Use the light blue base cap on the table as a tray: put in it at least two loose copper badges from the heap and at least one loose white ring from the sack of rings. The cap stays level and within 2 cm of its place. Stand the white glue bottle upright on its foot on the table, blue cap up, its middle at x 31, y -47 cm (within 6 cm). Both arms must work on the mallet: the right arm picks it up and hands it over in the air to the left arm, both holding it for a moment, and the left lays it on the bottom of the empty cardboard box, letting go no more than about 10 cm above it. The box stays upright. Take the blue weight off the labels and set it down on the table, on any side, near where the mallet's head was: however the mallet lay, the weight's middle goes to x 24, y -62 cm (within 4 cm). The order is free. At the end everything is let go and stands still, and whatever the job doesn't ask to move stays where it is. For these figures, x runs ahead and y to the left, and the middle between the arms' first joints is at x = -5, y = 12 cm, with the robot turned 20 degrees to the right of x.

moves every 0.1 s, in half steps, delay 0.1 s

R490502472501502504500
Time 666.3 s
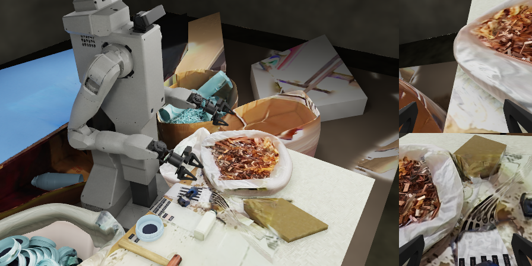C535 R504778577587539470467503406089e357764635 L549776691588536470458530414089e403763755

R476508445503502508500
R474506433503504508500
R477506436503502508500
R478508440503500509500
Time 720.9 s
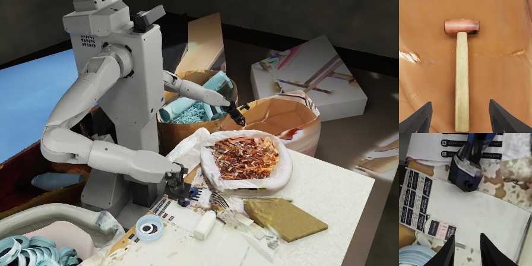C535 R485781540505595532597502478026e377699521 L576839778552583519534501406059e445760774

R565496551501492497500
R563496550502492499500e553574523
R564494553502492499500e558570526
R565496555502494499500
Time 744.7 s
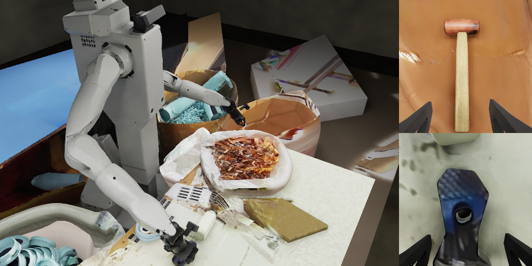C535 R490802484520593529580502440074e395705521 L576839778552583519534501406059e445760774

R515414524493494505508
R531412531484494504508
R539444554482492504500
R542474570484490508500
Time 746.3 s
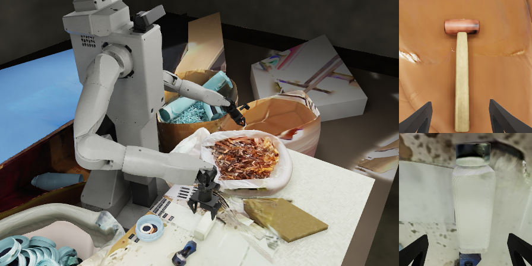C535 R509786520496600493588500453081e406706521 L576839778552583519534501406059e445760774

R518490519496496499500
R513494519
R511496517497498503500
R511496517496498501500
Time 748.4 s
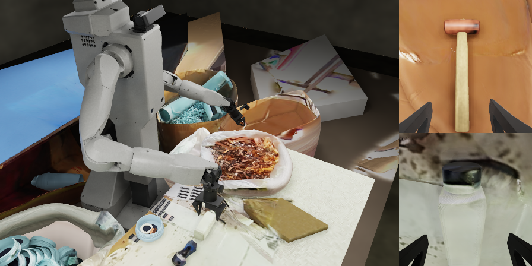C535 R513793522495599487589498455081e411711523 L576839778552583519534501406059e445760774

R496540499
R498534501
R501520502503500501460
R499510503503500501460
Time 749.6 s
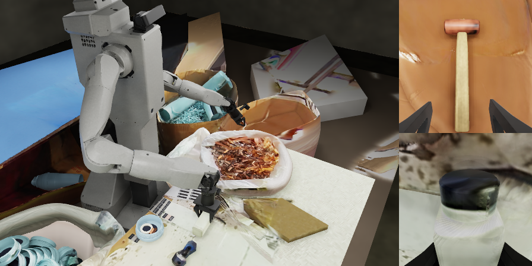C535 R510796524493599489590501456047e410712524 L576839778552583519534501406059e445760774

R509464490
R501488496
R501496497
hold
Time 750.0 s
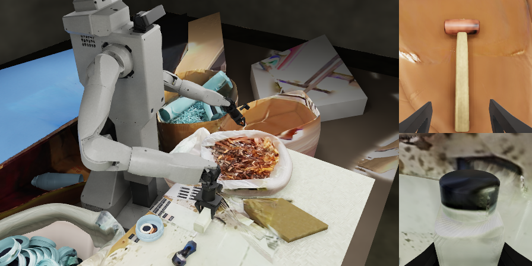C535 R512790522495599488589499455047e410709523 L576839778552583519534501406059e445760774

hold
hold
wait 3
R503492501512502491490
R505484502524504485490
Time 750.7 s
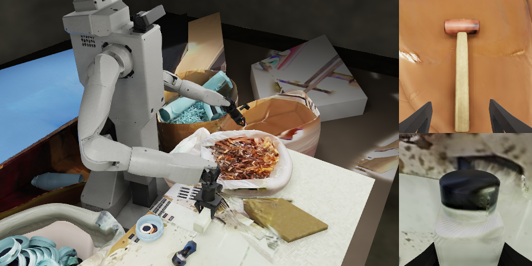C535 R512789523496599490589499455047e409709522 L576839778552583519534501406059e445760774

R501480496529506481490
R492486490529506481490
R493488492531506480490
R489494493531506480490
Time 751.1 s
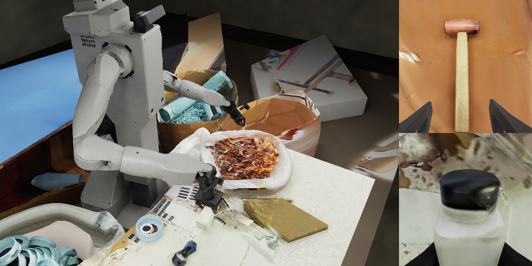C535 R515783524511599511588495452047e403707521 L576839778552583519534501406059e445760774

R492494495533508479490
R492490495533508479490
R495492491531506480490
R495492493531506480490
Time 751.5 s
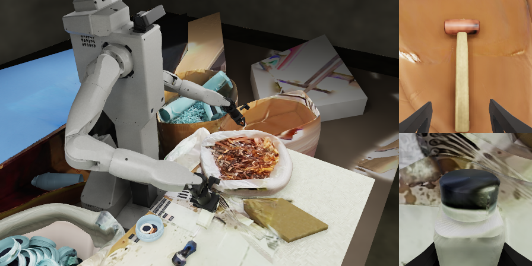C535 R515780524527590533585494447047e396706521 L576839778552583519534501406059e445760774

R498492494533508479490
R498492494533508479490
R497494492532508478490
R498496494532506478490
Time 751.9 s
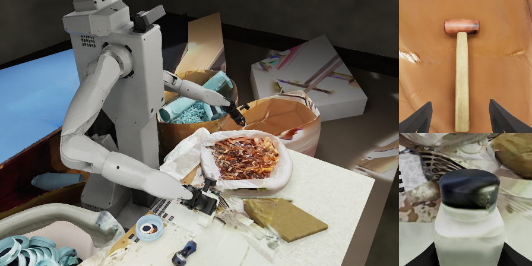C535 R516777524542575551581494442047e392706521 L576839778552583519534501406059e445760774

R499498496532506478490
R501504496533508479490
R502506499533506479490e498542518
R503510503535506479490e502552523
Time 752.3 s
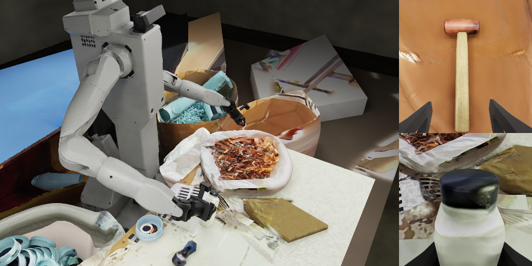C535 R516775522555554564578494438047e390709523 L576839778552583519534501406059e445760774

R501516504535508479490
R498524505533506479490
R501520502534506477490
R506520500535508479490
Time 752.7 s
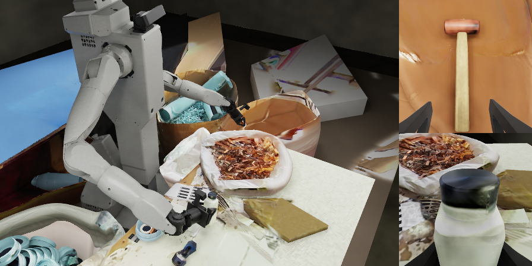C535 R516777523564528572575498434047e391718527 L576839778552583519534501406059e445760774

R506522500521506486490
R503524501507504495490
R501516502
R500510494
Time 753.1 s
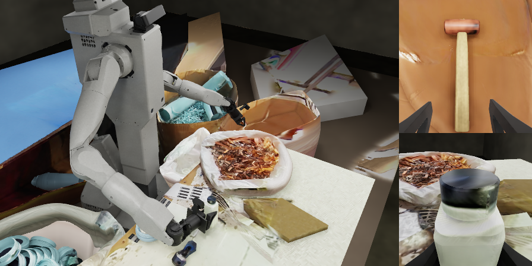C535 R517781524567514573573501432047e394726531 L576839778552583519534501406059e445760774

R502512493
R503514497
R504512501
R501506502503500497539
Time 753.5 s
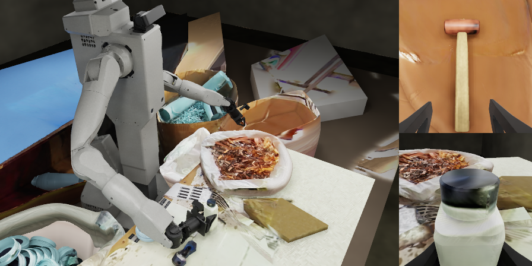C535 R517784522568515572573500431047e395727532 L576839778552583519534501406059e445760774

R500500500501500497539
R501500497502502499533
R501500496500502500513
hold
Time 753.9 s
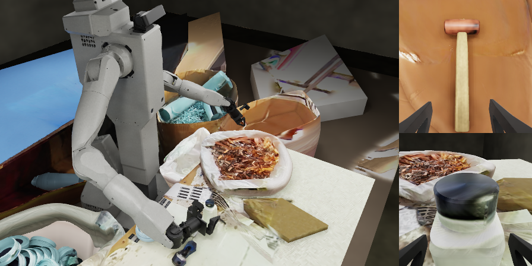C535 R517784523567513573573500432083e396728533 L576839778552583519534501406059e445760774

hold
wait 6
R480476480
R462452459
R444432440
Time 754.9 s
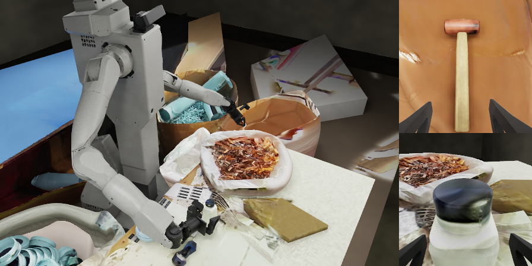C535 R516781522568512572573500431084e394726532 L576839778552583519534501406059e445760774

R439428431
R456454454
R476480481
R492496503
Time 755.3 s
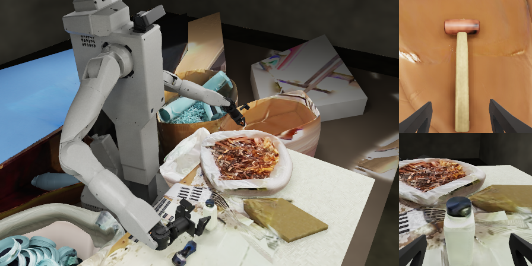C535 R507768508569513571572498430084e387717527 L576839778552583519534501406059e445760774

R496506512
R496504508
R498502507
R499502504
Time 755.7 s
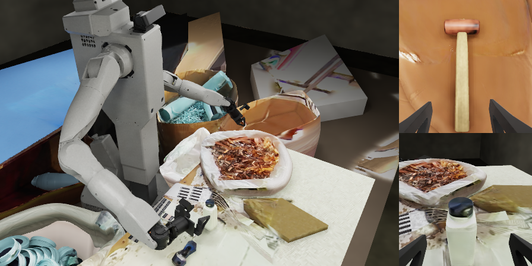C535 R506768509569513571572499431084e387716526 L576839778552583519534501406059e445760774

hold
hold
hold
hold
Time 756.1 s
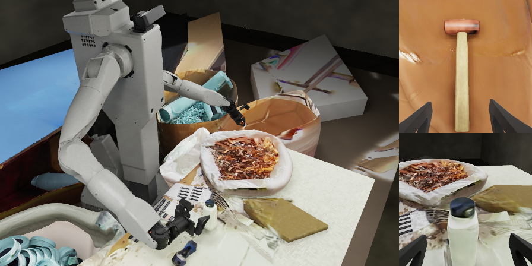C535 R506768510568513572572499431084e386716526 L576839778552583519534501406059e445760774

hold
hold
hold
hold
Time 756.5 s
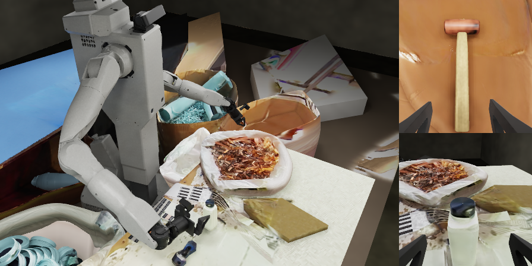C535 R506768510568513572572499431084e386716526 L576839778552583519534501406059e445760774

hold
hold
hold
hold
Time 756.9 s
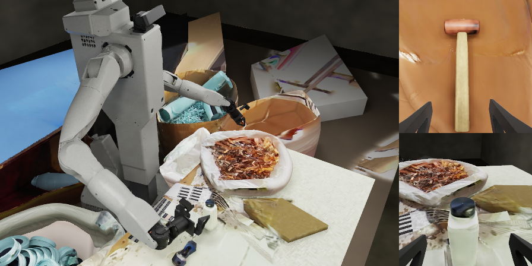C535 R506768510568513572572499431084e386716526 L576839778552583519534501406059e445760774

done
